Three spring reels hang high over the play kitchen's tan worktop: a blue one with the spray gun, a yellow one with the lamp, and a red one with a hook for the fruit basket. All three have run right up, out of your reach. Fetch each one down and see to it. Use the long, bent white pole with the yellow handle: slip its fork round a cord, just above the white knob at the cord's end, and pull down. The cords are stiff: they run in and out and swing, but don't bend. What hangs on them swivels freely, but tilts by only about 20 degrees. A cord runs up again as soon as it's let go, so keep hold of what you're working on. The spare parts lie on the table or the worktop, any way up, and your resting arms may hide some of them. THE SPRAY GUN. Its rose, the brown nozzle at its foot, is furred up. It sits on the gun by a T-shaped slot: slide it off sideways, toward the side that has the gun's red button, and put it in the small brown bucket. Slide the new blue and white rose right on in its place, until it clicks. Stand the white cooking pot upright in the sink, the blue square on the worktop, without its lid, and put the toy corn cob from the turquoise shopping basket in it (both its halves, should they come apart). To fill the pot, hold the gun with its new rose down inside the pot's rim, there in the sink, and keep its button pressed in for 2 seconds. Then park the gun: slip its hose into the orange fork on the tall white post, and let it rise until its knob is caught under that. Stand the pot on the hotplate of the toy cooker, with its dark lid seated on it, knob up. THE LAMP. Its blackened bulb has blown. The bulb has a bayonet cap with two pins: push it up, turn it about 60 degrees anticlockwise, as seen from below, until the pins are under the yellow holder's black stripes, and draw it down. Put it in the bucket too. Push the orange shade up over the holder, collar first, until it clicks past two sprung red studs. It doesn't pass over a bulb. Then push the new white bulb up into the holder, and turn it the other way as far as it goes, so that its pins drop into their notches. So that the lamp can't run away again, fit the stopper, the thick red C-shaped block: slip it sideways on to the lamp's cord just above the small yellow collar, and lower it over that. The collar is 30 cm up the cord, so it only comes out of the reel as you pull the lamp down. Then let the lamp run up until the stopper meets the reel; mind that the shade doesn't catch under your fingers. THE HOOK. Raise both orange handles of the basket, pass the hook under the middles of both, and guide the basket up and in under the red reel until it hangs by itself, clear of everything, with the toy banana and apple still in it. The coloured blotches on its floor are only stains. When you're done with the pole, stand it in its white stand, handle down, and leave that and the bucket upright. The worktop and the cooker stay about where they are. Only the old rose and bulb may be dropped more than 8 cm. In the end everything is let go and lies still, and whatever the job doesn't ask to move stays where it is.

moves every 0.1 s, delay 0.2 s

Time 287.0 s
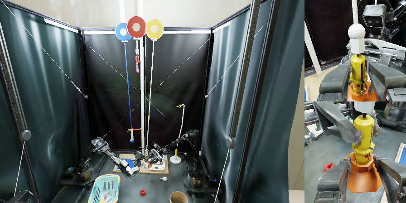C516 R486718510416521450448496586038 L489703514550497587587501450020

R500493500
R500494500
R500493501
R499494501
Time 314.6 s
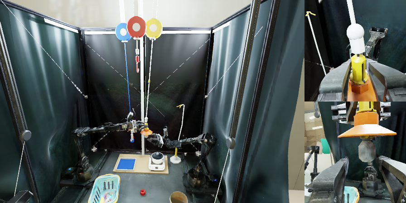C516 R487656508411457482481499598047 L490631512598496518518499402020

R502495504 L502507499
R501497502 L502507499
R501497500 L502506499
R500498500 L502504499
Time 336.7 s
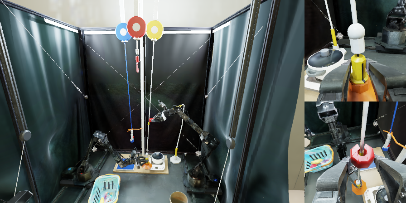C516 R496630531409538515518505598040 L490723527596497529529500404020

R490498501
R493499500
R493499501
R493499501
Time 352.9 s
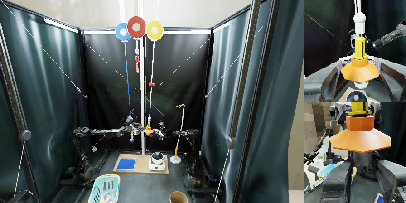C516 R487668539416471454452498588029 L479646536585497553553500415056

R499457497501508499490 L502519477500514498460
R500463496502506501490 L503515483501510499476
R501462497502506501490 L504515481501510501491
R502458498502506500490 L504518477499511501500
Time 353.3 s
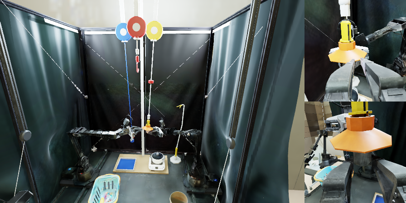C516 R486661540412474460459501591029 L477649529590495543543497410005

R504450499502507500490 L505521472498514502500
R504461499502505501490 L505516478499510502500
R505462501502506501490 L505517476499511503500
R506459503502507500490 L505518473498512504500
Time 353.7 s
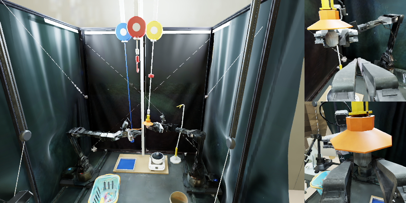C516 R487649541409476467466501594029 L477654522595496531531495405000

R509451505502508500490 L505521469497514505500
R508462504502506501490 L504516477498510504500
R509462506502507501490 L504517476498509505500
R510459507502508500490 L503519473497510505500
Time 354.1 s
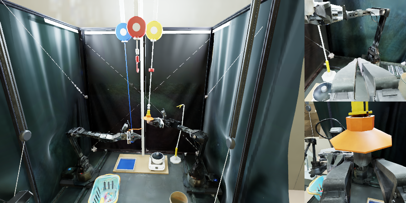C516 R488638542406477474473502596029 L478659513598500517517492402000

R512452509502509500490 L503522467496512506500
R510463506502506501490 L503517476497509505500
R511463507502506501490 L503518477497509506500
R512461508502507500490 L502520473496510507500
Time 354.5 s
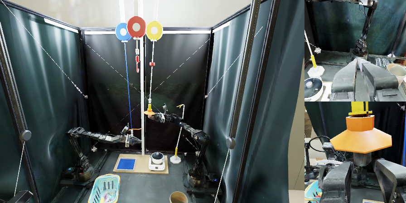C516 R491626545404479482481502598029 L477664504600506505506489401000

R515455510502509500490 L502523469496511509500
R512464506502507500490 L502518476498508507500
R513464507502507500490 L502520476497508508500
R514462509502507500490 L502523473497508509500
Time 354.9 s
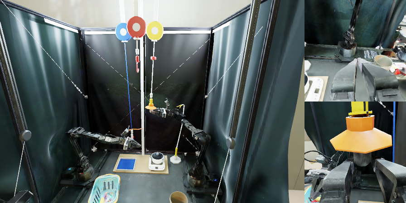C516 R494615548403480489489502599029 L477669496599513493495485401000

R516458513502508500490 L501526468496510511500
R512468510502506500490 L502522475497507509500
R513471514501507500490 L500523476498506511500
R515470518500508499490 L499525473498507513500
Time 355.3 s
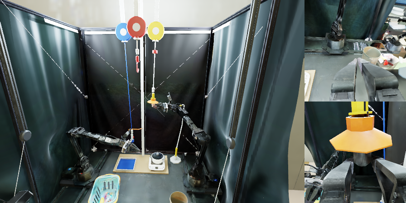C516 R499603551402481497497501600029 L475674487596520482486480403000

R518465521500509499490 L499525469500508513500
R513476514501507500490 L498523465502509514500
R506488507501504500490 L497523464500508514500
R501495502 L497520468500507513500
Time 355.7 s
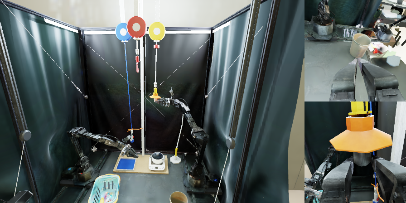C516 R504594557402483506505501600029 L473682478590534473482472406000

R500496501 L497521468500506514500
R500497501 L496521466499505516500
R500497501 L496518469499504514500
R500498500 L495518468501503514500
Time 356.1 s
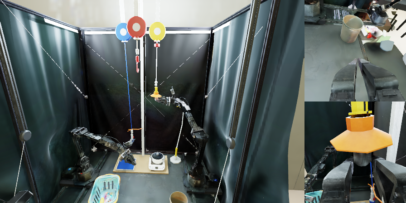C516 R505592558402483508508500600029 L470689467580549466481468407000

L494519467501501516500
L495516469502501514500
L494516468503500514500
L493516467504498515500
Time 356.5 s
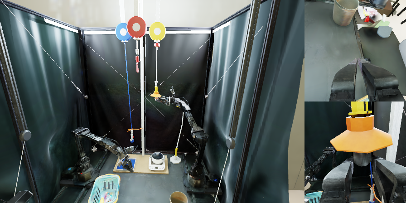C516 R505592558402483508508500600029 L466696457569564465485466407000

L494514471503498513500
L492513468504496512500
L492513466505492512500
L492511468506494510500
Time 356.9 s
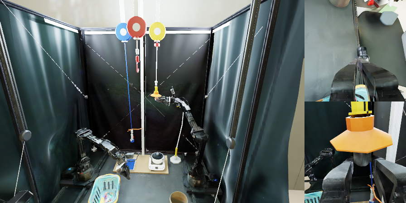C516 R505592558402483508508500600029 L462701448558576471495468406000

L490511465506493509500
L489511465506490509500
L490510468506490507500
L486511466506490505500
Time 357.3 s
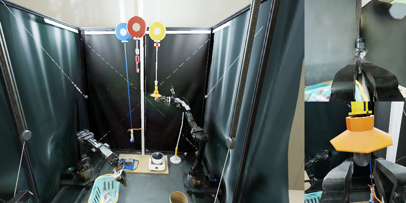C516 R505592558402483508508501600029 L458705438549585482510474404000

L485512466506488504500
L484513467506489504500
L481514467506489503500
L479515469505488502500
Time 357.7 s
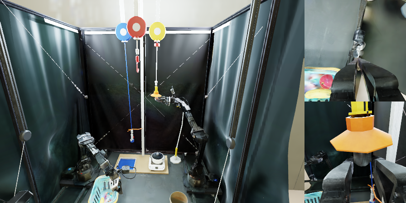C516 R505592558402483508508501600029 L452710427545589496526483405000

L477517469506487501500
L474519471506487500500
L473521474505487500500
L473522476505488499500
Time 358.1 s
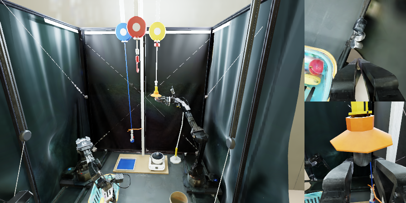C516 R505592558402483508508501600029 L444716417542590510542490410000

L482516483504492499500
L481518488504492499500
L478523490504490499500
L475527491505489499500
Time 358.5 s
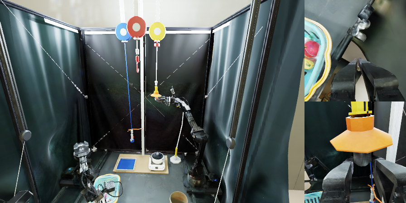C516 R505592558402483508508501600029 L434723411541589520554494416000

L478521491504493500500
L481519495504494500500
L485517500504494499500
L487517502503494499500
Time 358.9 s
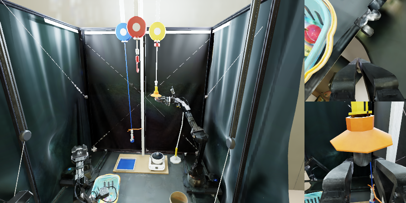C516 R505592558402483508508501600029 L427730409539587529564497423000

L487516502503496500500
L489515502503497500500
L491512502503498500500
L492511502503498501500
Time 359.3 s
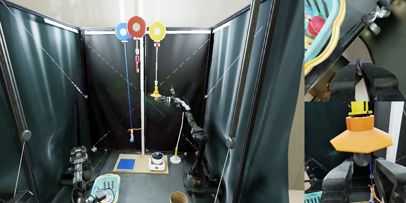C516 R505592558402483508508501600029 L423735409538586534569498428000

L492510502503498501500
L492510502503498500500
L492510501502498500500
L493508500
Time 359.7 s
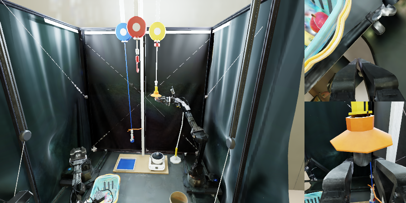C516 R505592558402483508508501600029 L422737410537585537571499430000

L495506501
L497504501
L498504501
L498504500
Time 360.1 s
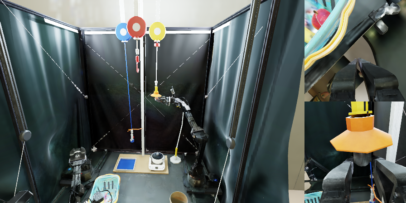C516 R505592558402483508508501600029 L420739410537585538572499431000

L498503500
L498502500
L498502500
hold
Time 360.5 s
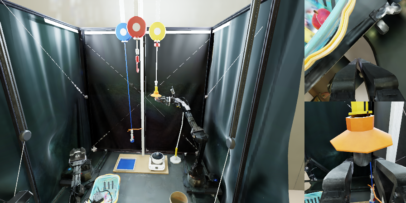C516 R505592558402483508508501600029 L420740411537585538572500431000

hold
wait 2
R500500500500500500532
R500500500500500500532
R500500500500500500527
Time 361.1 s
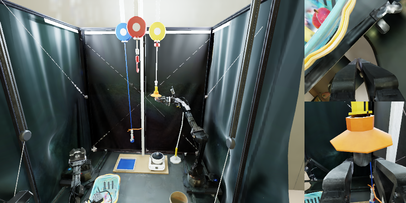C516 R505592558402483508508501600031 L420740411537585538572500431000

R500500500500500500507
hold
hold
hold
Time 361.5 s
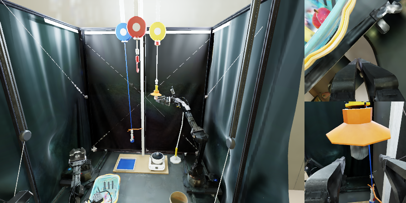C516 R505592558402483508508501600059 L420740411537585538572500431000

hold
hold
hold
hold
